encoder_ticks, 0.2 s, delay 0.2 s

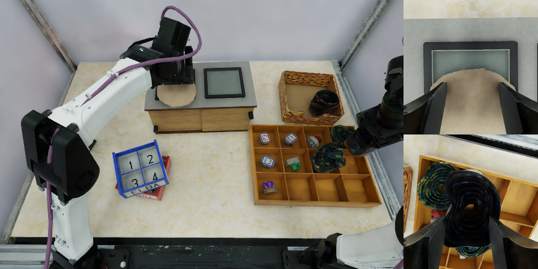R joints -18 91 80 -62 24 56, 303 -452 158, 12 -47 -87, -98 -21 -2, 49. L joints -28 120 112 -38 -22 -21, 505 90 184, 75 2 -66, 3 -100 0, 64. Camera -5 -5 709, 50 2 -87, 0 -100 -2
1840,3083,2962,1345,2324,2681,49,1729,3415,3327,1616,1792,1805,64

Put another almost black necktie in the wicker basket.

1887,3170,3078,1380,2316,2573,5,1729,3422,3323,1607,1791,1798,64
